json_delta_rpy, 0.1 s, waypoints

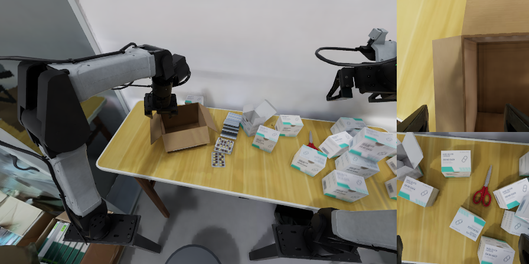R 275 -358 308, 45 -1 -89, -3 -100 -1, 98. L 354 179 149, 21 27 -94, 27 -94 -21, 63. Camera -75 -2 570, 64 6 -76, 6 -100 -3

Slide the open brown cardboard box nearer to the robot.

{"left": {"position": {"x": -0.3, "y": 5.0, "z": -5.0}, "rotation": {"roll": -0.3, "pitch": -0.2, "yaw": 0.0}}}
